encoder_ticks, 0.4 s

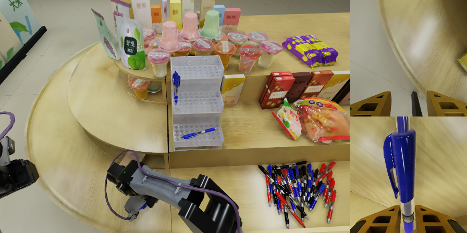R joints 57 125 98 -67 16 -79, 260 80 38, 20 -21 -96, 70 71 -1, 10. L joints 41 76 98 -83 7 11, 222 394 307, 43 22 -87, 46 -89 1, 30. Camera 2 0 777, 66 -2 -75, -4 -100 -1
2692,3472,3162,1291,2232,1155,10,2512,2913,3161,1101,2123,2178,30

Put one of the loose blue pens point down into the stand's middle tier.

2690,3465,3167,1285,2227,1160,3,2512,2913,3161,1101,2123,2178,30
